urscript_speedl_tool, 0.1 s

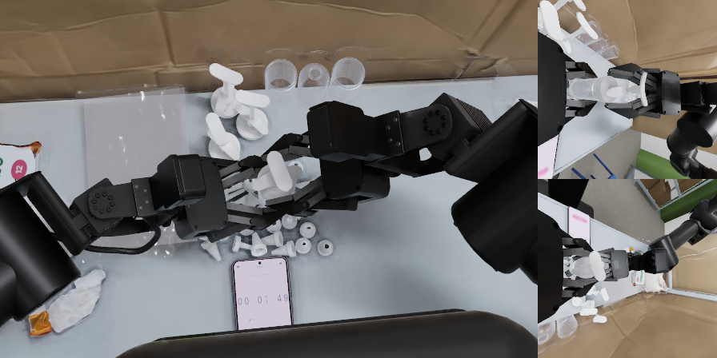R 11 731 137, -77 63 -8, -8 3 100, 45. L 7 793 135, 90 39 18, 20 -1 -98, 41. Camera 920, 0 98 19, 100 0 0

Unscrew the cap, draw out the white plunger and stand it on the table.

speedl(in_tool([0.114, 0.000, -0.104, 0.00, 0.00, 0.00]), a=5) # right
rq_move(255) # right
speedl(in_tool([-0.020, 0.002, 0.010, 0.00, 0.00, 0.00]), a=5) # left
rq_move(255) # left
